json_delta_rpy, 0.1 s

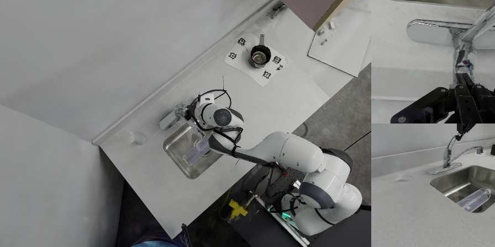R 740 77 171, 49 2 -87, -4 100 0, 4. Camera 499 327 1437, 15 -14 -98, -69 -72 0

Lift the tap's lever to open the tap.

{"arm": {"grip": 0.06}}
